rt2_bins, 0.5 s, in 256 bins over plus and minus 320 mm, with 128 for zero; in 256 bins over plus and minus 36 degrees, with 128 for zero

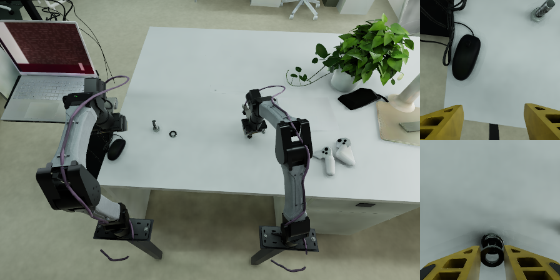R 463 -186 37, 16 4 -99, 27 -96 1, 18. L 314 363 224, 32 6 -94, 17 -99 0, 50. Camera -186 -18 935, 55 2 -83, 5 -100 1

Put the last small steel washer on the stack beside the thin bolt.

0 128 128 128 128 128 128 219 128 128 128 128 128 128 118
